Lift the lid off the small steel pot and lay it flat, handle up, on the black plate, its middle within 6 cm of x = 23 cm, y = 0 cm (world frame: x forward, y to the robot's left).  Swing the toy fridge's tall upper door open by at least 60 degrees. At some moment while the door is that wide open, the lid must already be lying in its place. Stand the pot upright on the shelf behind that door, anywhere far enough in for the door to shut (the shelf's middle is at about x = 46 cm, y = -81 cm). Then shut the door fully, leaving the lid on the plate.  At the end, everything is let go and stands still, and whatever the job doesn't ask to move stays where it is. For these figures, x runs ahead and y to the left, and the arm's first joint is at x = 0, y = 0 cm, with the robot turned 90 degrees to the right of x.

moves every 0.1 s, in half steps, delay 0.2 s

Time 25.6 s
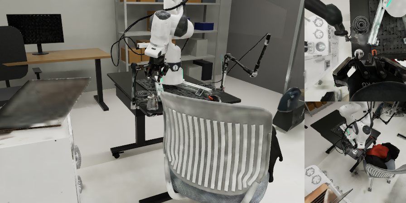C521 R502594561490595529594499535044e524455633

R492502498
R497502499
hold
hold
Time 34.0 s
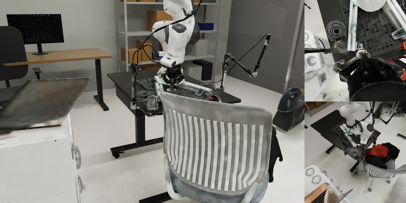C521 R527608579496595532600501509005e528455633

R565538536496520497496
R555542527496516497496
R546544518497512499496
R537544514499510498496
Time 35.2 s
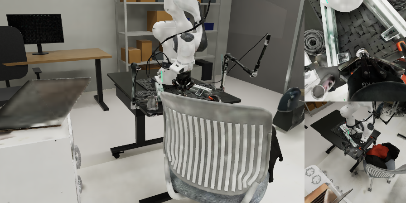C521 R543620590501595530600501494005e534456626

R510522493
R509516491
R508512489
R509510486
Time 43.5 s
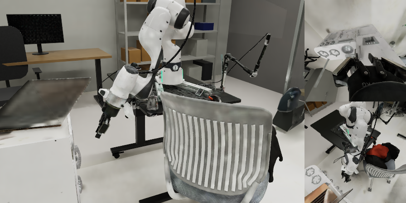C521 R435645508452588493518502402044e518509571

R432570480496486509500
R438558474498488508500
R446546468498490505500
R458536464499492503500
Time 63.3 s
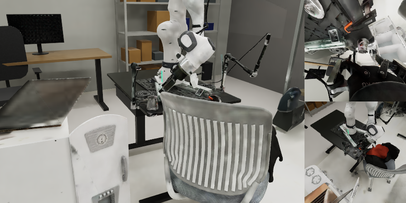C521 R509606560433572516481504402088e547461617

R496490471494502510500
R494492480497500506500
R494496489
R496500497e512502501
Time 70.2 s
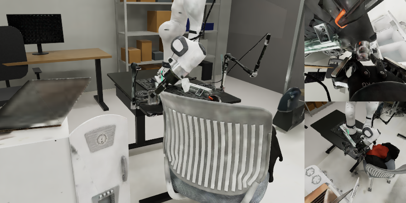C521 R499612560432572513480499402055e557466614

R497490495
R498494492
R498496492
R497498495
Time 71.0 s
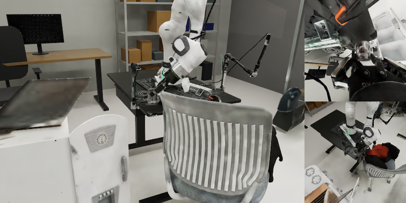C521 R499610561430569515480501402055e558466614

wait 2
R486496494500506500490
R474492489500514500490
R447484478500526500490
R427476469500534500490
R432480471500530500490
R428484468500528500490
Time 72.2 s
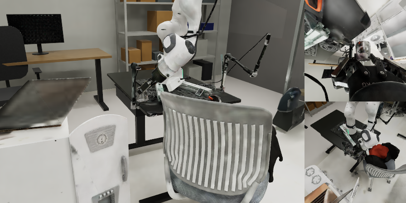C521 R485606556435570530459501409055e555468608

R410508455502506504490
R434510465
R436522462501496502490
R435532455500492500490
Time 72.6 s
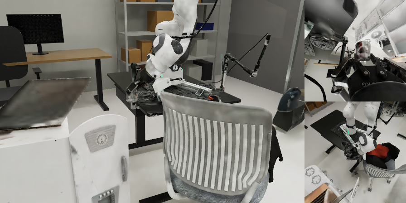C521 R472604551438570536451501413055e553472600

R426540447497488499490
R438536456497492499490
R435542455497488499490
R437548450497486499490
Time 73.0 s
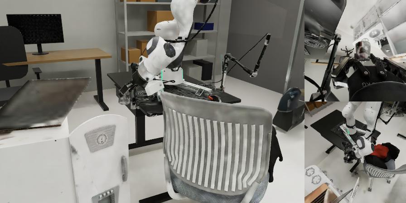C521 R461606546437569535452501412055e551478593

R430554442497482499490
R443546453497486499490
R440550453497484499490
R439554449497482499490
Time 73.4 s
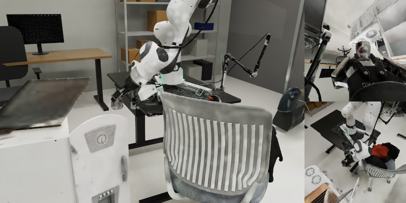C521 R453611540435569532457501410055e548484586

R434560440497478499490
R447550451497482499490
R443552449498480501490
R441556445498478501490
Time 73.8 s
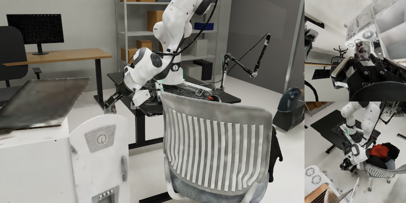C521 R446617536433569528463501407055e546490581

R435560437497474499490
R448552449497480499490
R445554448497478499490
R442554443497476499490
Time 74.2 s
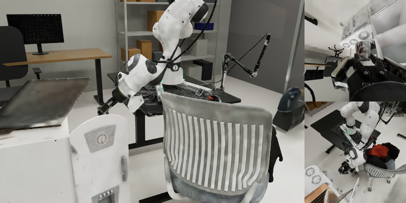C521 R438623530431569522471501404055e542498576

R437558434497472499490
R450550445497478499490
R452552440496474497490
R455554429498468496490
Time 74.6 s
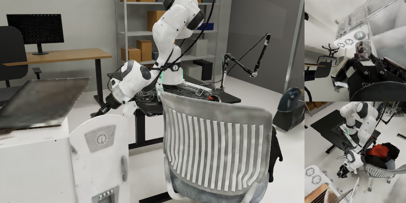C521 R429630523428568514482502402055e536507571

R456556422498464496490
R456558414496462497490e449576482
R459562411496458497490
R464558417496460497490
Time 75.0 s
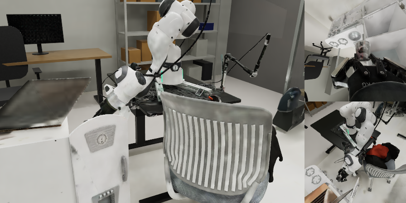C521 R423636514427569505495502400055e531515568

R464558415497462499490
R460556413497462499490
R461552414497464499490
R455556415496470497490
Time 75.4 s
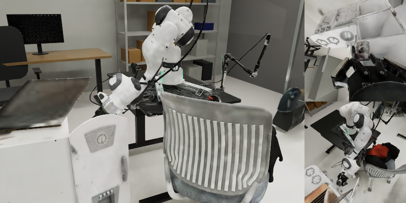C521 R418643504428569492513502401055e525525567

R448558419495476496490
R450554424495482496490
R446548434495486496490
R447540444496492497490
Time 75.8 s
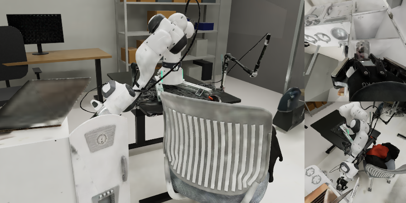C521 R413650494429569484525503403055e517535567

R452532453
R458524459
R469516467
R474514473
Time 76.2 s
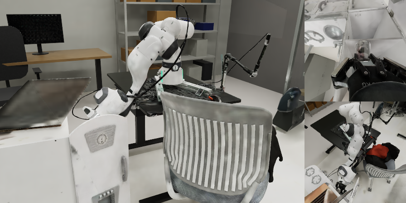C521 R407655488431570481529502404055e507542570

R476512477
R477512478
R476512481
R474510482
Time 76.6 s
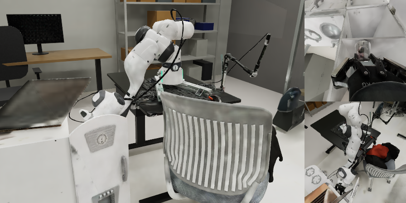C521 R403658485431569480530503405055e502547572

R474510485
R477508487
R483506489
R488502491
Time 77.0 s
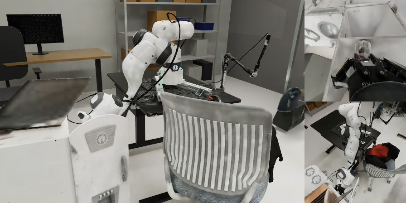C521 R401659483431569480530503405055e499551574

R491502491
R493502495
R493502495
R492502498
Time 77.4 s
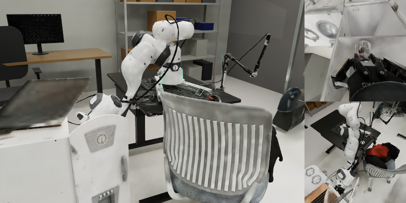C521 R400659483431569480530502405055e497553575

R495502498
hold
hold
hold
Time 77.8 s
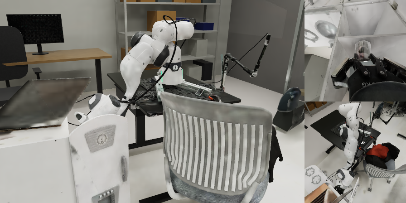C521 R399659482431570479529501404055e496554576

hold
hold
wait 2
R501500502500500500520
R501500502500500500520
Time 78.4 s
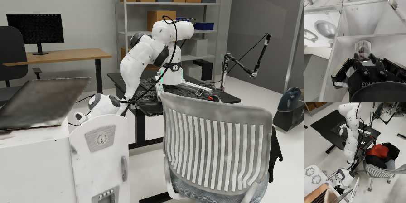C521 R399659482431570479529500404055e496554576

R501500502500500500520
R501500502501500502512
hold
R500496500
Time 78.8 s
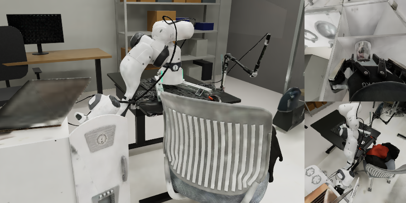C521 R399660482431570479529500404074e496554576

R498494501
R496494502
R496494502
R497496504
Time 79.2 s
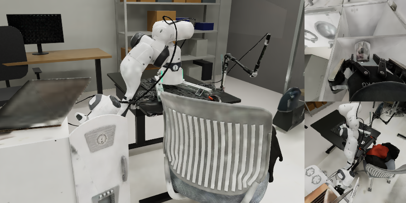C521 R400660482432570479530501405075e496554576

R497498504
hold
R520492512
R538482520
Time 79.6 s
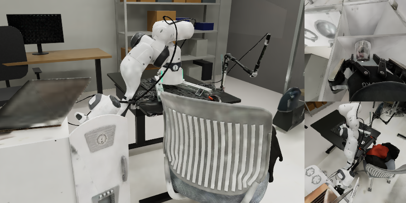C521 R399659482431569479530501405075e496554576

R568462534
R589440548
R596416569501504488500
R597402591502510483500
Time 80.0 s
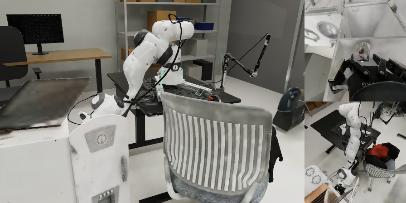C521 R403658483429568479530502405075e502549573

R602390597505512475500
R584416580503508476500
R592414573504506473500
R607414556504498473500
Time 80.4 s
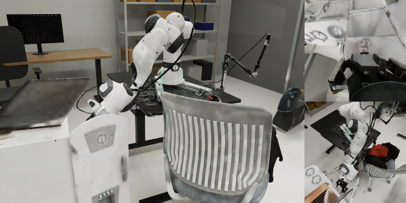C521 R413645491430569483525502403075e515531568

R624406545504490473500
R635394527504482473500
R643390516505478475500
R641390508505474475500
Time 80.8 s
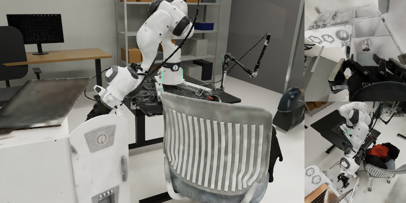C521 R423633498435575486524502403075e520511570

R636390504504472478500
R629394499506468481500
R623396493508466485500
R611410479507464487500
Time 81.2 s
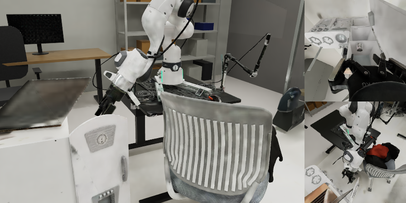C521 R441618497444580480534500406075e524492578

R599420469506462490500
R578438467504464491500
R548472454503462496500
R523502438500460500500
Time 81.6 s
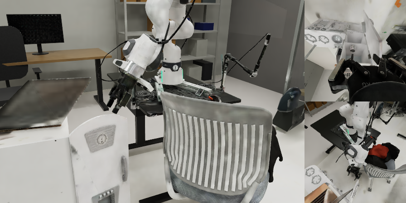C521 R457606493452584474549500413075e524481587

R507510446498468501500
R492530438495470503500
R480544433491472505500
R471546463491478505500
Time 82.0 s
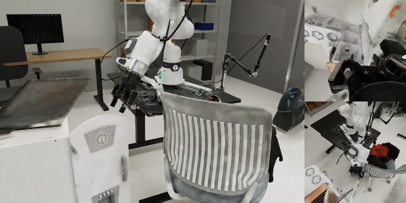C521 R462605489457585469561502420075e522480588

R463544495493484504500
R458534527493496504500
R461520546492506502500
R472512554492520502500
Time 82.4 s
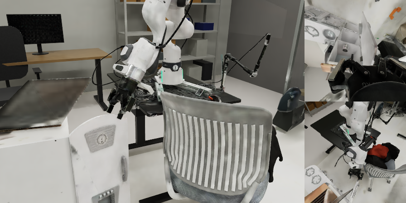C521 R457612488458584465566502425075e521485584

R481508553494532501500
R487508548492542502500
R488508545492548502500e565512490
R476516552495552503500
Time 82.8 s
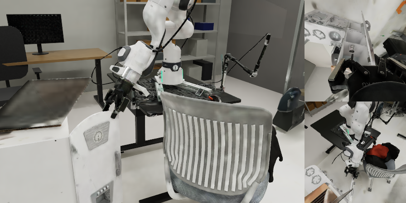C521 R451615498452582469557502418075e526487582

R464522556496552505500
R444530548497546506500
R425534538497540506500
R418536526497534506500
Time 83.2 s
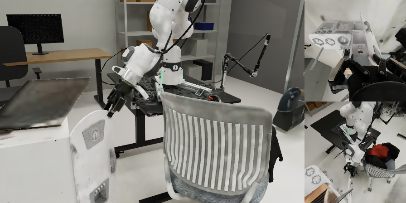C521 R448616505445581480536501407075e533488581

R410538510497528506500
R403538497496522505500
R406540489496518505500
R406542482497514504500
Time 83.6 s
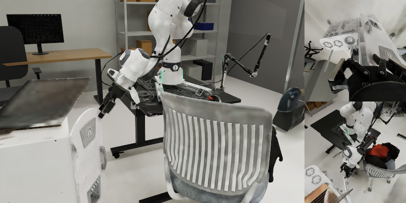C521 R437621514440579492516502401075e532493577

R410542476497510504500
R426538472496506502500
R434536470496504502500
R443532469e461552482
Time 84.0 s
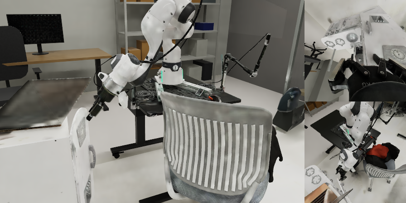C521 R423625516437578496508502400075e525500574

R451528467
R460524467500500500500
R465522469
R471520470
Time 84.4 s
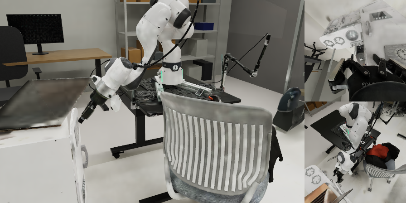C521 R415628515436577497505501400075e521505572

R474518473
R475518475
R475518475
R475516475
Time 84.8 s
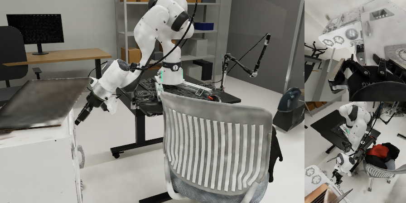C521 R412629514435576498504501400075e519508571

R481516476
R488514477
R493512479
R496512480
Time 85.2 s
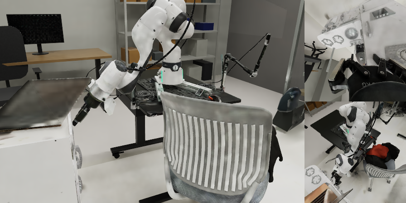C521 R409630513435576498504501400075e516509571

R496510480
R497510481
R496510484
R496508488
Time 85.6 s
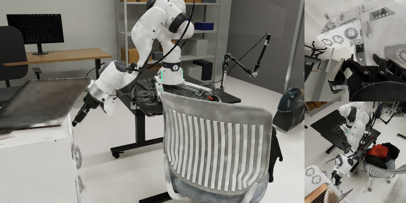C521 R408630513435576498504501400075e516510571

R496504493
R496500497
R497498499
R496496500
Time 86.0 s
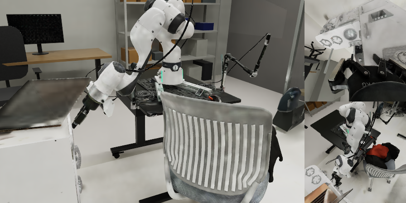C521 R408632511436577497506501400075e514511571

R496496500
R496496500
R496496500
R496496500
R496496500
R496496500
R496496500
R514486501
R530478502
R549468503
R564462504
R575462512
R578470522
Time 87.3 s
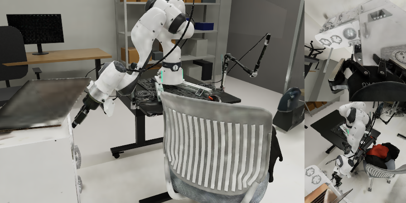C521 R409630509435576496507501400075e516510571

R570478528
R562484530500506496500
R555486532500506496500
R553488531
